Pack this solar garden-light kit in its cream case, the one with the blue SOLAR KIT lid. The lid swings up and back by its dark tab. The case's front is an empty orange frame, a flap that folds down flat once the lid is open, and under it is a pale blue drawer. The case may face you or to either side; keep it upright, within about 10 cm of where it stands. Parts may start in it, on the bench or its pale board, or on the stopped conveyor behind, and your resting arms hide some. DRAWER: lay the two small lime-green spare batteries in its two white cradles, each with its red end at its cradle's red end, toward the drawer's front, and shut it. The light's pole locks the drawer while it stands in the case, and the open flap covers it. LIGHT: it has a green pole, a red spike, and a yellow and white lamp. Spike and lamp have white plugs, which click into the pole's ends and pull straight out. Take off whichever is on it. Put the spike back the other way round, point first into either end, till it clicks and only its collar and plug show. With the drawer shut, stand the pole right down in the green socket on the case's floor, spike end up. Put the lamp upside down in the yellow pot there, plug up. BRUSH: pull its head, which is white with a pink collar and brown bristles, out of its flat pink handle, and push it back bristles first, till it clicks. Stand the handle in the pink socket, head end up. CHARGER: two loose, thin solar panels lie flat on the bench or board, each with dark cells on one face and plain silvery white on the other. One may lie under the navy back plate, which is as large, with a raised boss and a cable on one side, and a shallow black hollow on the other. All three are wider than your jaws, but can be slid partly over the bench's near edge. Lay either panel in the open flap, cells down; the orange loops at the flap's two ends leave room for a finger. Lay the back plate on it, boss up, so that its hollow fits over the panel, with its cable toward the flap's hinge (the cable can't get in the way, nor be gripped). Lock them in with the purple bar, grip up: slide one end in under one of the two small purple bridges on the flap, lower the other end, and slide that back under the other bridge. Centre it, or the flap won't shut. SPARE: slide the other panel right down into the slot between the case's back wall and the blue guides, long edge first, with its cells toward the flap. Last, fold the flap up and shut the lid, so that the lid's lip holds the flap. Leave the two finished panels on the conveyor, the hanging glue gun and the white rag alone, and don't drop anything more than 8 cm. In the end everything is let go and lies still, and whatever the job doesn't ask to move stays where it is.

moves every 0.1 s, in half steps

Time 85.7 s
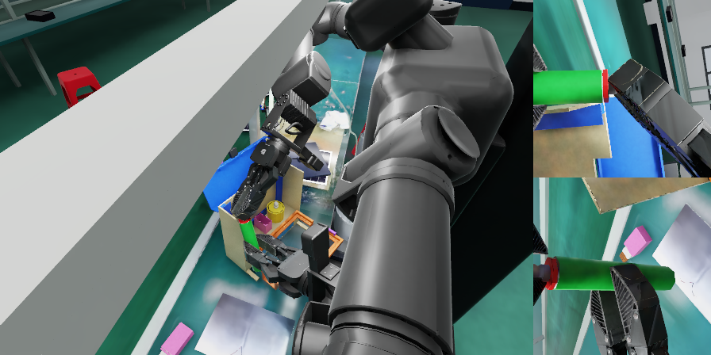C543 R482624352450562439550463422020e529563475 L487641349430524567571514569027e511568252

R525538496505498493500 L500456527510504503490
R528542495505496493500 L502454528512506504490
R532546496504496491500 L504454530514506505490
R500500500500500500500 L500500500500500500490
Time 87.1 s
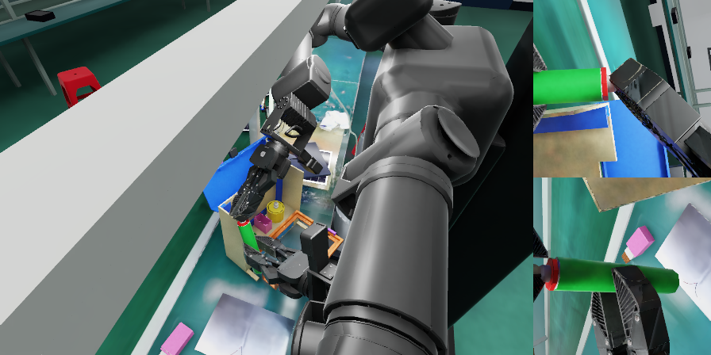C543 R481624351449561439550464421014e528564474 L487641348429526566570514570027e510568252

R504504501 L499494504
R506506499 L502494504
R506506499 L502496504502502501524
R506506499 L502496504502502501524
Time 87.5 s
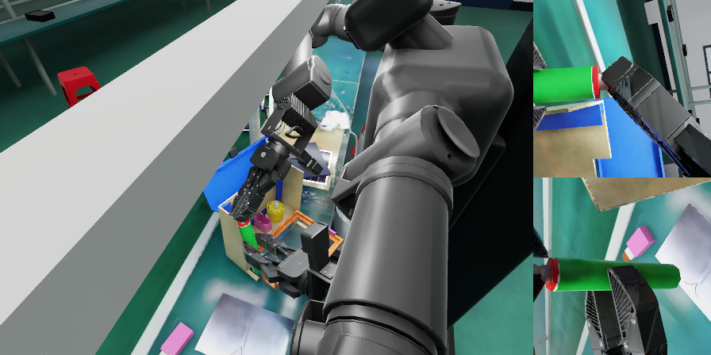C543 R482625351449561439550464421014e528564474 L487640349430524567571514569037e509568253

R504504501 L500502500498500499519
R498496499 L501508496497498498508
R497496500 L501506496
R497496500 L501504496
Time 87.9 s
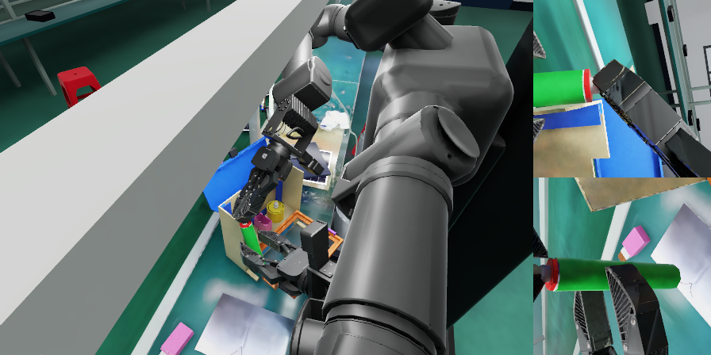C543 R482626351449561439550464421014e528564474 L487640349430525567571514569050e509567253

R497496500 L500504497
hold
L526494474501498498500
L550484450503498500500
